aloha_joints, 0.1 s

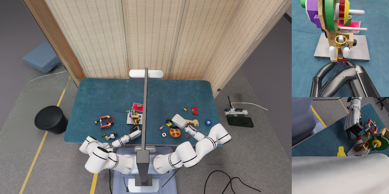R joints 29 -70 -10 -80 -112 91 10, 296 -192 205, -13 78 -61, 61 55 57, 19, tips -23 98 117, -42 114 145, -35 73 84, -48 74 69, -61 80 56. L joints -34 -112 5 -59 112 69 101, 345 68 64, 77 2 -63, 2 -100 -1, 22, tips 26 93 113, 52 116 136, 44 73 82, 57 75 69, 70 80 55. Camera -156 -2 1303, 54 -1 -84, -1 -100 1
[-0.594, -1.951, 0.082, -1.027, 1.955, 1.199, 1.758, 0.21, 0.026, 0.093, 0.113, 0.052, 0.116, 0.136, 0.044, 0.073, 0.082, 0.057, 0.075, 0.069, 0.070, 0.080, 0.055, 0.506, -1.228, -0.180, -1.404, -1.955, 1.580, 0.177, 0.18, -0.023, 0.098, 0.117, -0.042, 0.114, 0.145, -0.035, 0.073, 0.084, -0.048, 0.074, 0.069, -0.061, 0.080, 0.056]

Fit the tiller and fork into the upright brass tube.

[-0.611, -1.901, 0.077, -1.103, 1.942, 1.170, 1.757, 0.00, 0.026, 0.092, 0.113, 0.052, 0.116, 0.136, 0.044, 0.073, 0.082, 0.057, 0.075, 0.069, 0.070, 0.080, 0.055, 0.506, -1.228, -0.180, -1.404, -1.955, 1.580, 0.177, 0.00, -0.023, 0.098, 0.118, -0.042, 0.113, 0.145, -0.035, 0.073, 0.084, -0.048, 0.074, 0.069, -0.061, 0.080, 0.056]
